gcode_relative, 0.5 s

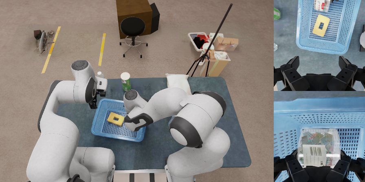R 313 52 73, 0 0 -100, -99 16 0, 72. L 326 256 304, 0 0 -100, -100 0 0, 85. Camera -107 14 1174, 50 1 -87, 1 -100 0

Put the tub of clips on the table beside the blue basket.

T1 G91 G1 X-1.4 Y-12.4 Z94.0 A-0.1 B-0.1 C0.1 S31.5
T2 G91 G1 X-0.6 Y-7.4 Z-0.9 A0.0 B0.0 C-2.3 S84.9
